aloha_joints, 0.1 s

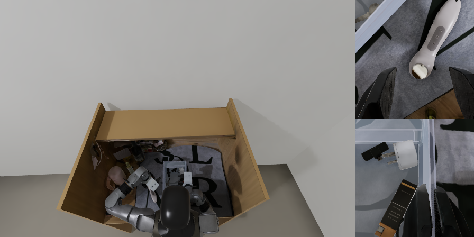R joints -19 -13 27 -33 67 56 -74, 276 -52 71, 76 4 -65, 6 -100 0, 3. L joints -45 81 -35 -23 0 0 -86, 217 172 111, -2 -16 -99, -78 62 -9, 53. Camera -92 -8 1129, 64 2 -77, 3 -100 0
[-0.780, 1.411, -0.603, -0.400, -0.006, 0.008, -1.500, 0.65, -0.327, -0.233, 0.463, -0.585, 1.166, 0.980, -1.287, 0.04]

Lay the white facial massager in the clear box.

[-0.829, 1.365, -0.684, -0.313, 0.050, -0.317, -1.530, 0.64, -0.327, -0.233, 0.463, -0.585, 1.166, 0.980, -1.287, 0.00]
